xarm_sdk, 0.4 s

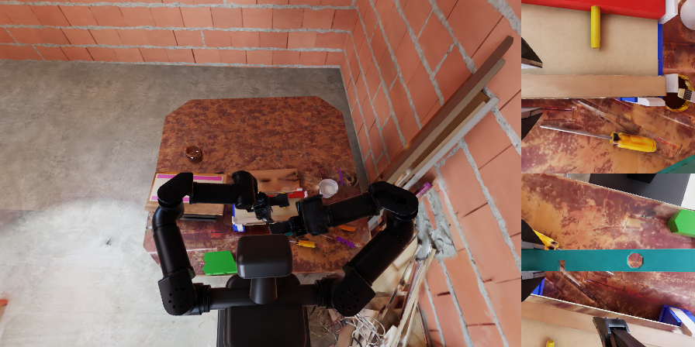R 273 -141 181, 10 11 -99, 96 24 13, 21. L 364 -47 132, 2 -34 -94, -100 -3 -1, 39. Camera -90 4 1328, 49 -1 -87, -4 -100 -1
right.set_servo_cartesian([273.1, -141.1, 181.4, 172.7, -4.4, 104.5])
right.set_gripper_position(164)
left.set_servo_cartesian([364.4, -46.6, 132.0, -179.4, -19.8, -88.5])
left.set_gripper_position(312)

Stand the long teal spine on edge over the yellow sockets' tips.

right.set_servo_cartesian([273.1, -140.9, 181.6, 172.7, -4.5, 104.4])
right.set_gripper_position(0)
left.set_servo_cartesian([357.1, -45.4, 138.5, -190.3, -22.0, -81.0])
left.set_gripper_position(269)
